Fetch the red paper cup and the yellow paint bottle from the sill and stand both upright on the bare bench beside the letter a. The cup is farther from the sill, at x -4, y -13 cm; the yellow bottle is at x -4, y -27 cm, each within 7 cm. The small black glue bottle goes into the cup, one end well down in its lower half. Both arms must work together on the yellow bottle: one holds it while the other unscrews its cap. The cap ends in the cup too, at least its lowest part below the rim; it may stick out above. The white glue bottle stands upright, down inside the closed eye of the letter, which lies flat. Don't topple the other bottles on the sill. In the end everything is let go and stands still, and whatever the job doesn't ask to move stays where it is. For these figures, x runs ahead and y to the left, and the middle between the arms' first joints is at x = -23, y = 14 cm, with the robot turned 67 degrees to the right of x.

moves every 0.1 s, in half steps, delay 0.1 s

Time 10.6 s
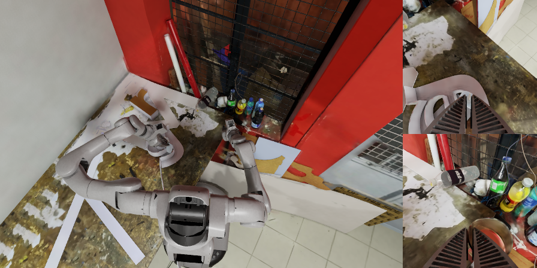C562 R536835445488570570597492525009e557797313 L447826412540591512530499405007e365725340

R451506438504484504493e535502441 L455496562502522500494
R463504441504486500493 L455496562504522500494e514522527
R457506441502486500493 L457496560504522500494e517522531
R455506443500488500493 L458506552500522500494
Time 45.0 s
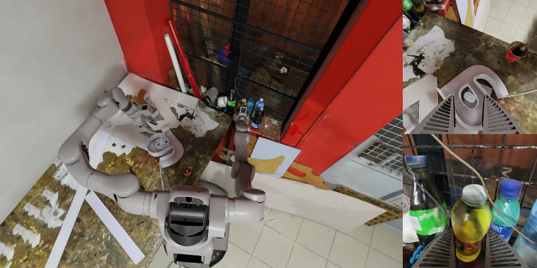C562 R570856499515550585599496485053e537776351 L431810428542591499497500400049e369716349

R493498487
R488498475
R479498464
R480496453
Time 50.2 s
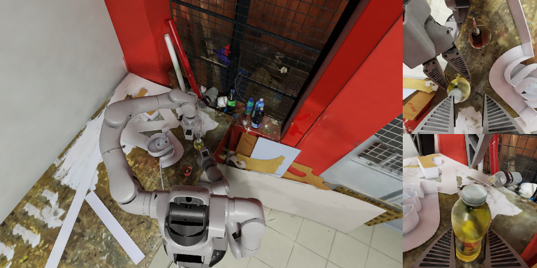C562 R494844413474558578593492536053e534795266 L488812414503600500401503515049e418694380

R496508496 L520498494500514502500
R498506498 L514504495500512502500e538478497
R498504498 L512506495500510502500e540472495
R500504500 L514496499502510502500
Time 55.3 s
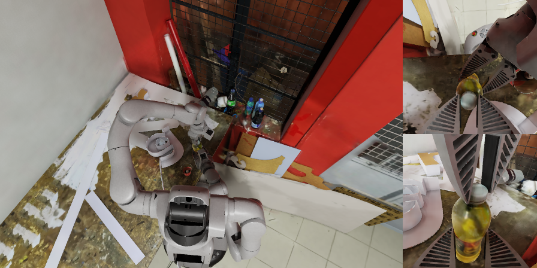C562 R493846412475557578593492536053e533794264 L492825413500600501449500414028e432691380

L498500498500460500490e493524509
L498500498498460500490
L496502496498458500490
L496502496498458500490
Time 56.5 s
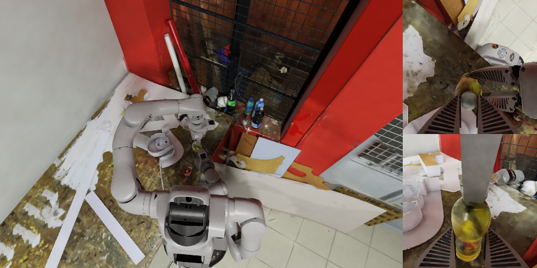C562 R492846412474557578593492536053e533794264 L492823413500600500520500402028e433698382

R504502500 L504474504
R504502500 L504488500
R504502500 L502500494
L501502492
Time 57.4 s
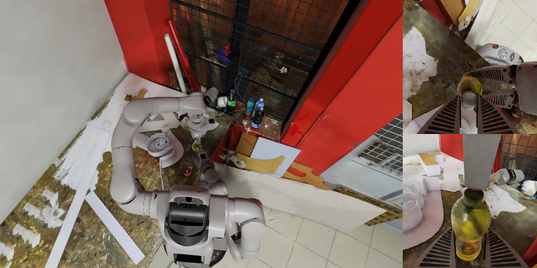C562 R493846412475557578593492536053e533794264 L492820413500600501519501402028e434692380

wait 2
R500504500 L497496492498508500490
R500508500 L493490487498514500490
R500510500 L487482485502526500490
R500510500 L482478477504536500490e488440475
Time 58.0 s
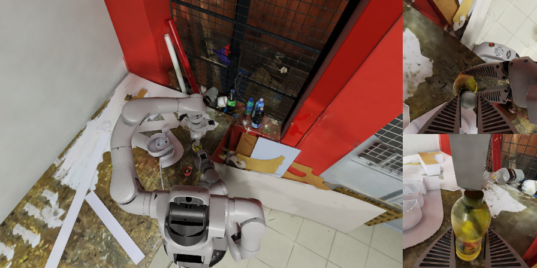C562 R493847412475558578593492536053e533794264 L491819410500600499512499401028e433690379

R500508500500498500518 L479480470502538500490e488436471
R500504500500498502518 L484478475504540500490
R498502498498498502512 L479488470504540500490
R494502496 L477496466502538498490
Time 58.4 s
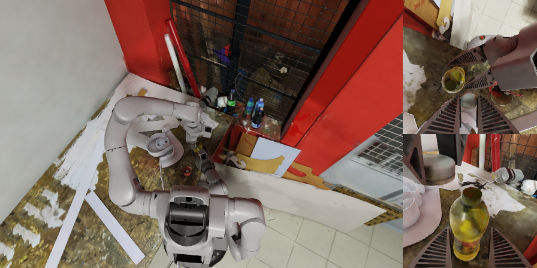C562 R494848412475557578593491536069e534794264 L487816403499600499484499401028e430680375

R495500492498498502509 L477500464502538498490
R497496486500500502508 L479504464502540500490
R504494476500500500505 L481510465502540500490
R509492467 L481514465502538500490
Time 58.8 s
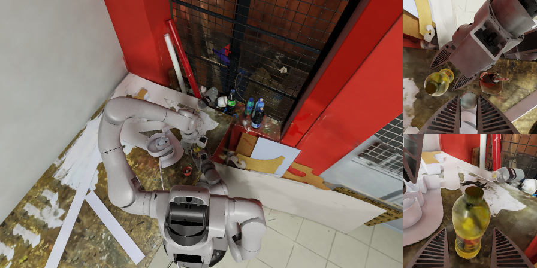C562 R494847410474557578593492536078e535793262 L481818394499600500454500411028e424676373

R513486459 L481518467500538500490
R516482453 L483522469500540498490e480506500
R518480448 L488528473502540498490e482512503
R520480444 L488536471500538500490
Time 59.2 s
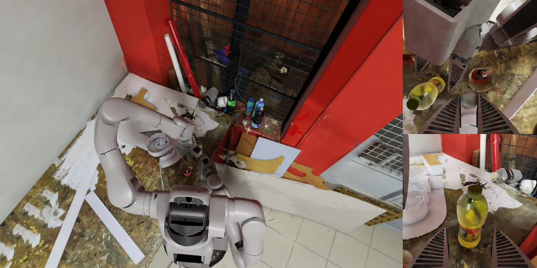C562 R496844403474557578593492537078e537790255 L478822388500600500434500425028e421676372

R521480442 L488548473500532500490
R521478442 L492554479500528500490
R513486465 L499556486500516498490
R505498488 L501556492500506498490
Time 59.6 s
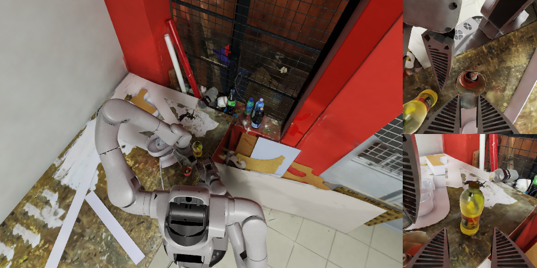C562 R499839392474558577593493537078e540784246 L475833382500600500419500441028e422681375

R504502500 L502550502
L502542506
L501530508
R504500500 L501520510e499522510
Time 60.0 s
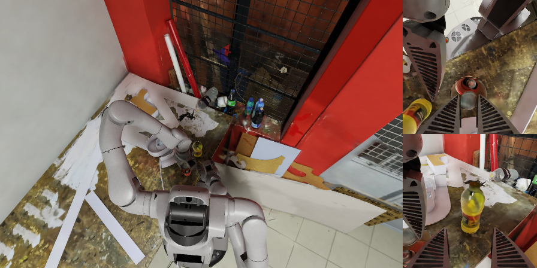C562 R499839392474558577593492537078e541784245 L475840381500600499419500441028e424686378

L501512512
L501506510
L501502512502500500514
L501502512502500500513
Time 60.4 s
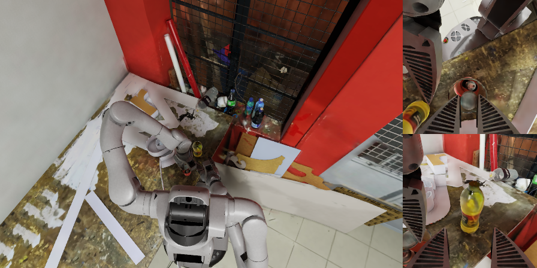C562 R499839392474558577593492537078e541784245 L475843381500600499419500441028e424688379

L501500510502500500512
L500500506
L500500504
hold
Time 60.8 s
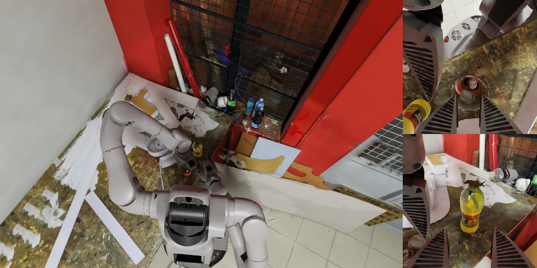C562 R499839392474558578593492537078e541784245 L475843382500600500419500441039e424688379

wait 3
L500494502
L500486502
L500468500500500500507
L498454496500500500507
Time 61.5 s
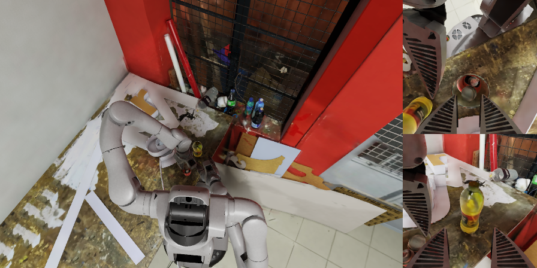C562 R499839392474558578593492537078e541784245 L475841383500600500419500441040e423687378

L494442496500500500508
L492440499498500500506
L494446498
L498470496
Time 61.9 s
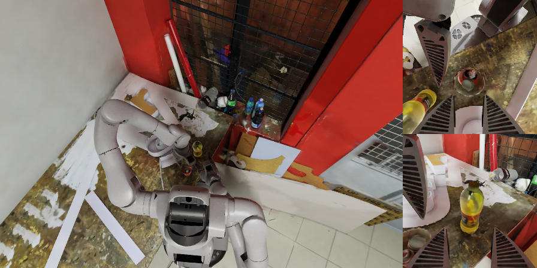C562 R499839392474558578593492537078e541784245 L473830384499600501419500441049e419680374

L500476494e481490489
L497474490e479490490
L498474496
L498478498
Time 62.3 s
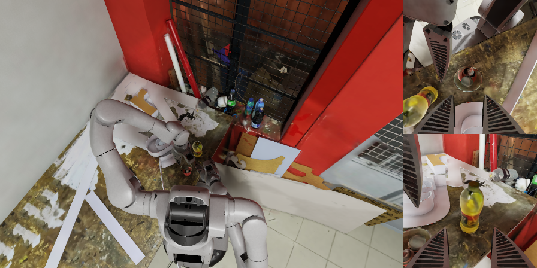C562 R499839392474558578593492537078e541784245 L472825384500600500420500441049e416677372

L500482496
L500484494
L500486494
L501488492
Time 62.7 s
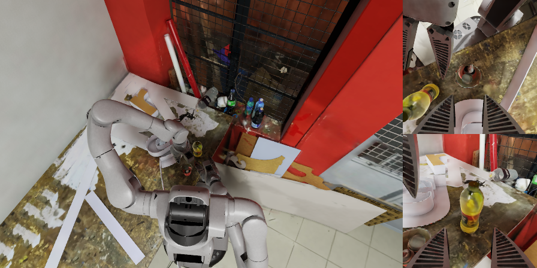C562 R499839392474558578593492537078e541784245 L472821385500600501419500441049e414675370

L501488492
L499488492
L501492490
L501498490
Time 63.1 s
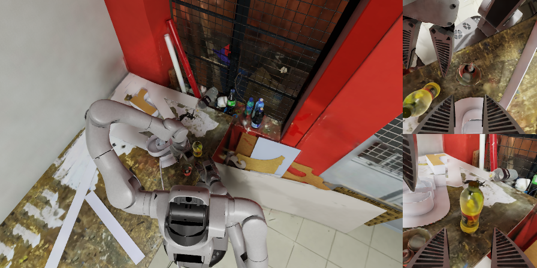C562 R499839392474558578593492537078e541784245 L471819386500600501419500441049e413673369

L501500490
L501500490
L501500490
L501500490
L499500492
L500500494
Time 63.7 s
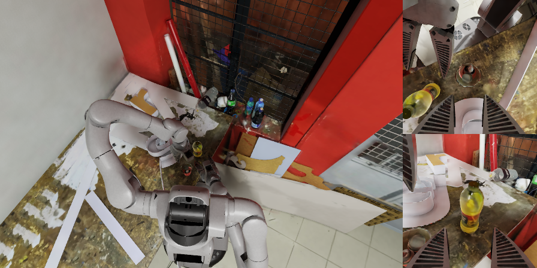C562 R499839392474558578593492537078e541784245 L472819385500600500419500441049e413673368

hold
hold
hold
hold
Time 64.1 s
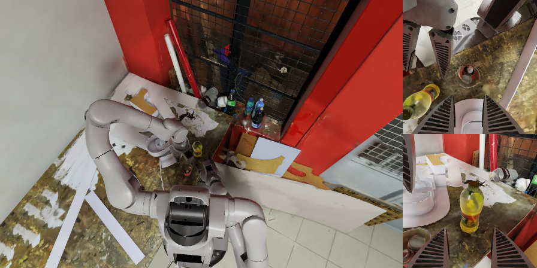C562 R499839392474558578593492537078e541784245 L472819384500600500419500441049e413673368

hold
hold
hold
hold
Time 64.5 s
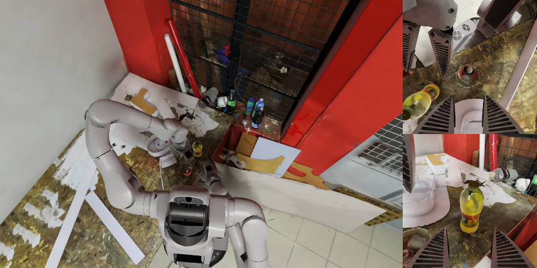C562 R499839392474558578593492537078e541784245 L472819384500600500419500441049e413673368

hold
hold
hold
hold
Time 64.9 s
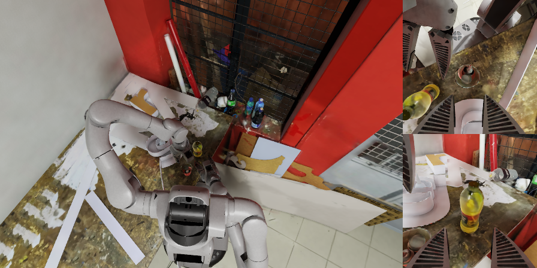C562 R499839392474558578593492537078e541784245 L472819384500600500419500441049e413673368

hold
hold
hold
hold
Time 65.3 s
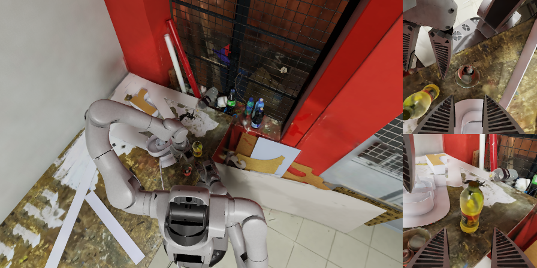C562 R499839392474558578593492537078e541784245 L472819384500600500419500441049e413673368

done
